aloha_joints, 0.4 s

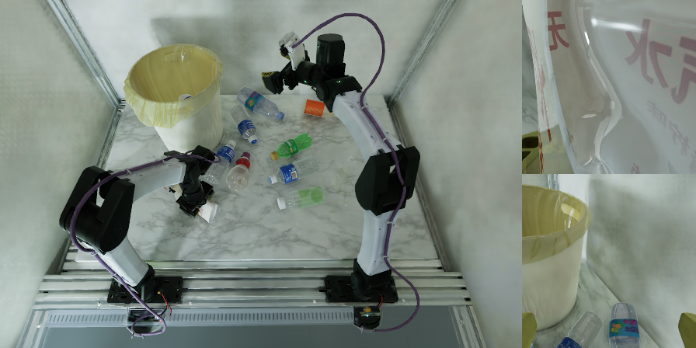R joints 17 118 115 -14 -34 -20, 553 -61 334, 62 74 -25, 78 -60 17, 93. L joints -24 99 58 -50 2 -84, 251 176 24, -5 -2 -100, 84 -53 -3, 46. Camera -110 -9 851, 51 -1 -86, -1 -100 1
[-0.427, 1.737, 1.016, -0.873, 0.029, -1.458, 0.50, 0.301, 2.066, 2.003, -0.238, -0.593, -0.344, 0.99]

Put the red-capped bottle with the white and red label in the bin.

[-0.417, 1.599, 1.102, -1.005, -0.053, -1.437, 0.02, 0.053, 2.216, 2.091, -0.465, -0.800, -0.623, 1.00]
